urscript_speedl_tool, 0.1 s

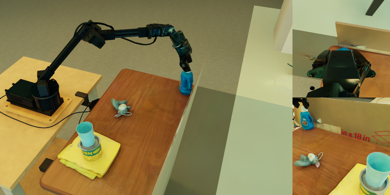R 159 604 860, 49 87 -8, -18 1 -98, 48. Camera 730, 0 67 74, 100 0 0

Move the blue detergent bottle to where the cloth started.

speedl(in_tool([-0.008, -0.002, 0.016, 0.00, 0.00, 0.00]), a=5)
rq_move(23)
